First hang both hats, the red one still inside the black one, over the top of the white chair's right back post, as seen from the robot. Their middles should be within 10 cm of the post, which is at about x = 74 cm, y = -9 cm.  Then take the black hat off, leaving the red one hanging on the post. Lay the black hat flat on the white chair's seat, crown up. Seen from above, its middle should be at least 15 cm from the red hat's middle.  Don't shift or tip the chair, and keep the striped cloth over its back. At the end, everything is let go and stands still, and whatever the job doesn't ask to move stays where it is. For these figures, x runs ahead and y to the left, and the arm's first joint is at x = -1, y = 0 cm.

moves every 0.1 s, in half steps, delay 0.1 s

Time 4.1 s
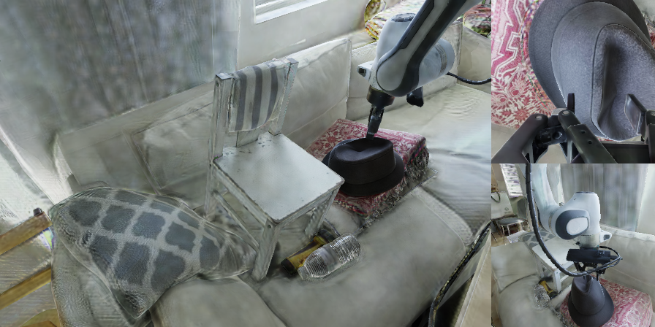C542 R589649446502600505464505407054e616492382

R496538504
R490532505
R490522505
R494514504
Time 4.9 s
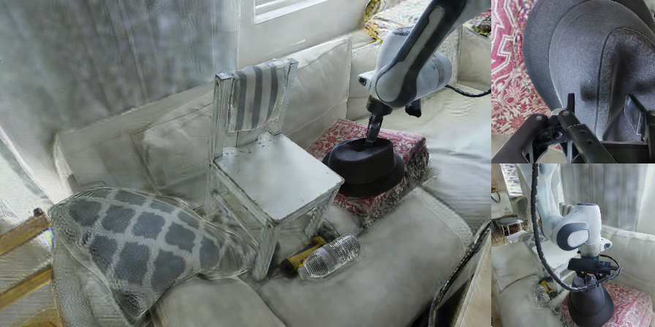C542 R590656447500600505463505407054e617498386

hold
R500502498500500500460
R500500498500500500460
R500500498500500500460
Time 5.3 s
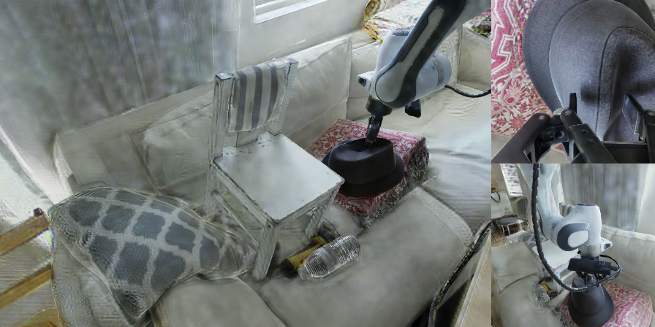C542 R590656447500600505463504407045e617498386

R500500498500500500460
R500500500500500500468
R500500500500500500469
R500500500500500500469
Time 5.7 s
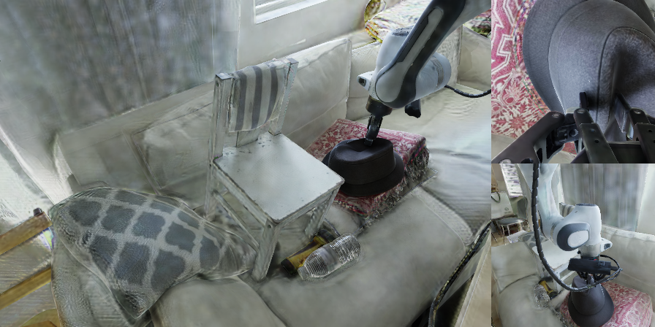C542 R589656447500600505463504407030e617498386

R502500500500500500470
R502500500500500500470
R502500500500500500470
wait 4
R502490494
R501478490
R506478476
R509478463500502500490
R519480451500510502490
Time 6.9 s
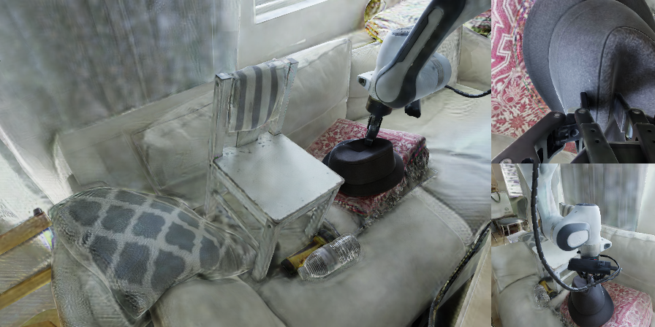C542 R589656447500600505463505407029e617498386

R528480442500520502490
R534482438500528504490
R538484435500532504490
R539484433498534504490
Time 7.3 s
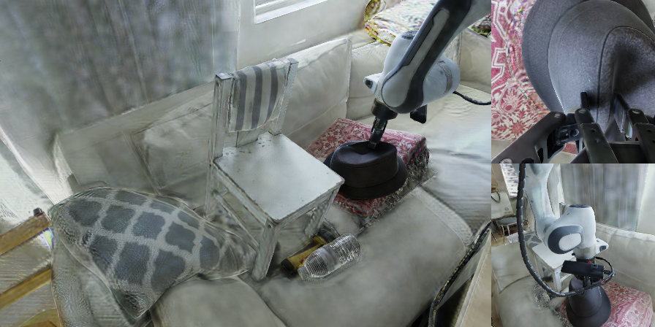C542 R592656442498600507456505410029e617496385

R541486433498536504490
R532484448498526502490
R521482460498518500490
R512480473496510500490
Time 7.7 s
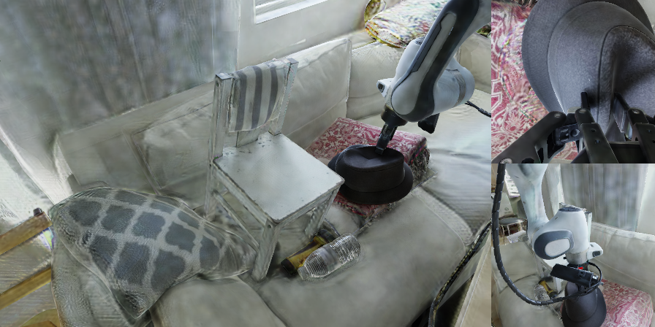C542 R596657436497600508445505417029e618495384

R507478483498508500490
R505478486498506500490
R505478486
R505480488
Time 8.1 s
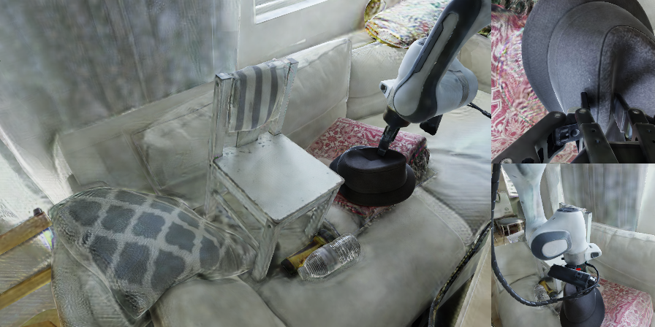C542 R597656435497600508443505418029e618494384

R503484492
R502490494
R500496498
hold
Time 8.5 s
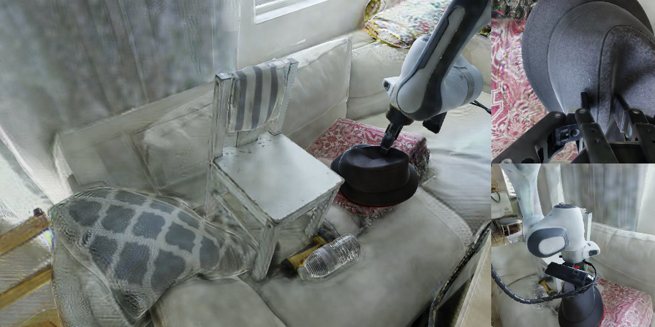C542 R598654433497600508441505419029e618491383

R498504502
R498504502
R498504502
R498504502
R498504504
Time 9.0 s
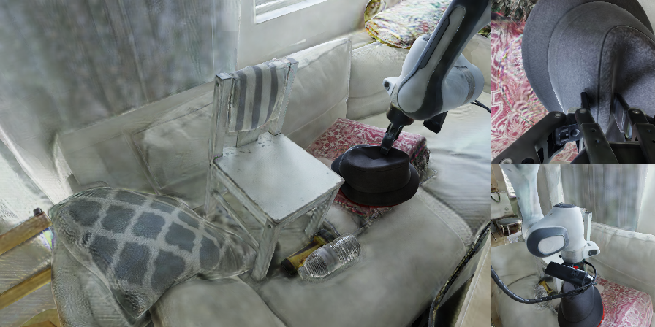C542 R598654433497600507441504419029e618491382

R496504504
R496504504
R496504504
R498504504
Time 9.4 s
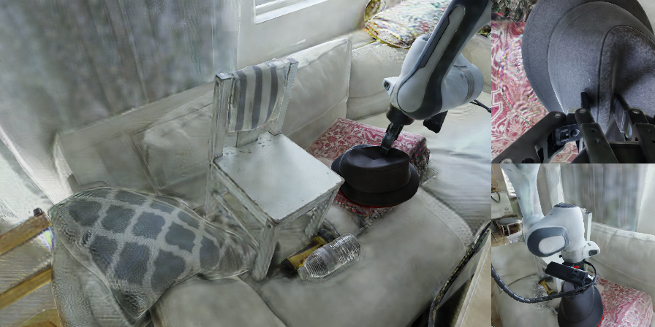C542 R598654433497600507441504419029e618491382

R498504502
R498504502
R498504500
R500504500
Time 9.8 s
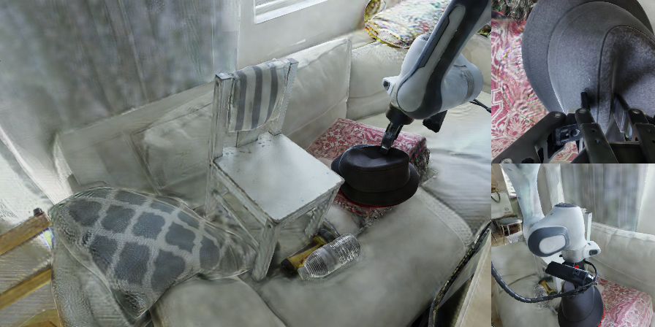C542 R597654433497600507442504419029e619491382

R500504500
R500504500
hold
hold
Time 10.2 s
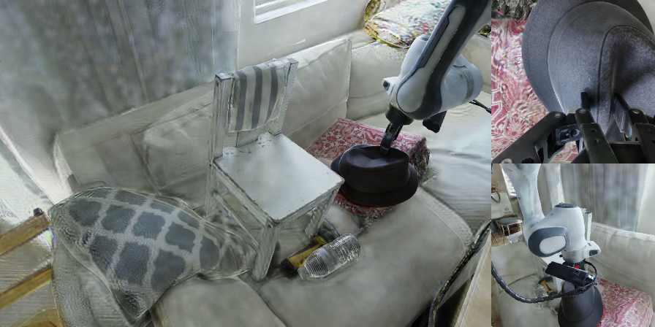C542 R597654433497600507442504419029e619491383

hold
hold
hold
R500500502500500500519
R500500502500500500519
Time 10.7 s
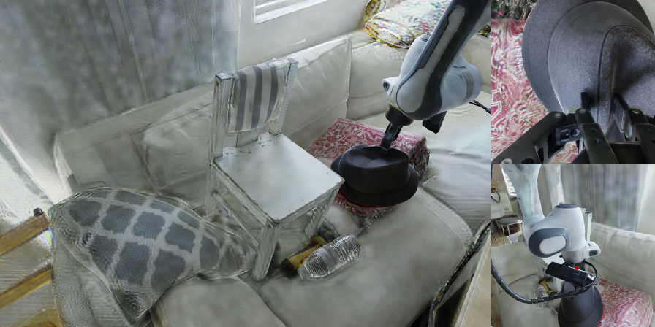C542 R597654433497600507442504419029e619491383

R500500502500500500519
R500500500500500500512
hold
hold
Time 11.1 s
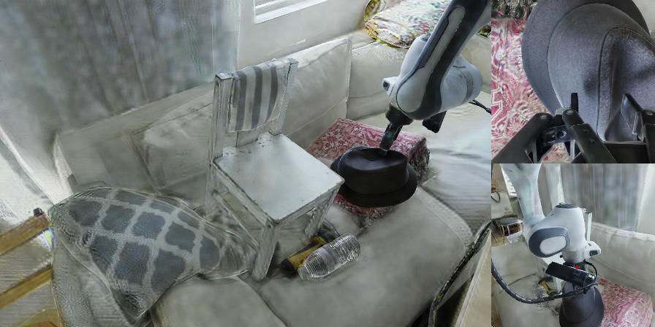C542 R597654433497600507442504419048e619491383

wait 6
R502470498
R504438494
R529414488
R557396478
R556414474
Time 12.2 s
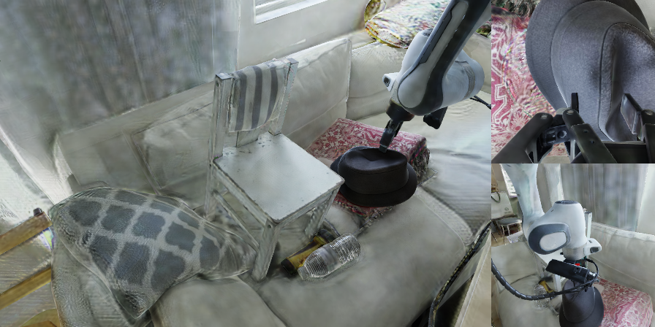C542 R598650434497600508441505419047e620488381

R544436473
R524460474
R508476477
R503484480
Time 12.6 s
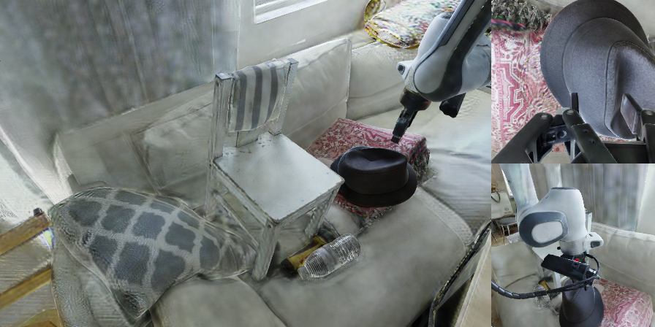C542 R604642433497600508440505420047e625481377

R503484486
R505484490
R506486494
R504490498
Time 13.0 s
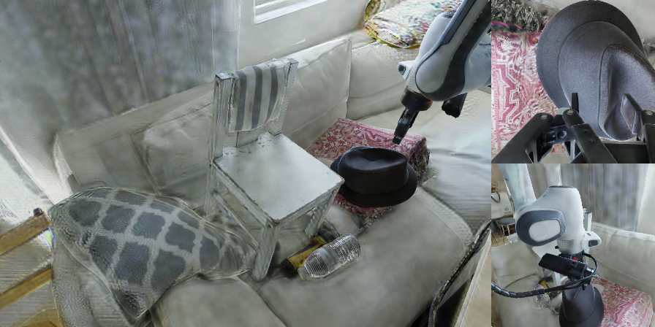C542 R604641431497600507442504419047e625480376

R504496500
hold
R502504502
R500504502
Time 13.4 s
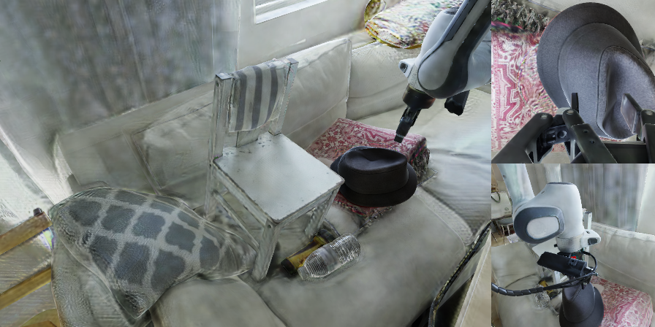C542 R604640431497600507442504419047e626479375

R498504502
R498504502
R498504502
R498504502
R498504502
R498504502
R502508502e496506504
R518518499496504496500e497512510
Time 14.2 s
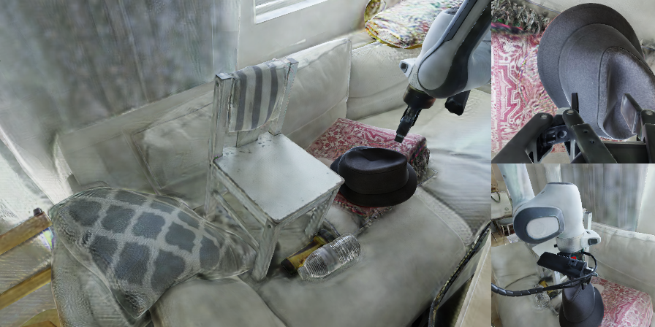C542 R605640431497600507442504419047e626479375

R538534493487510493500e497520518
R565552487479516489500e496532526
R589568484473522488500e497544538
R605582477465526488500e497558546
